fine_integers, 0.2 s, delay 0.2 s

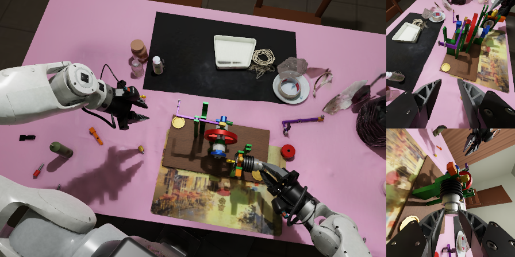R 398 -120 145, 32 88 -35, 46 18 87, 28. L 338 290 204, 34 -43 -84, -78 -63 0, 33. Camera 152 -5 960, 28 17 -95, 53 -85 0
39816,-12003,14481,-9219,-23921,-17796,2762,33814,29012,20434,25213,-12087,7529,3327

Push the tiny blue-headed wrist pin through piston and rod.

39462,-11184,14495,-9220,-23883,-17843,0,33822,29005,20445,25219,-12093,7521,3400
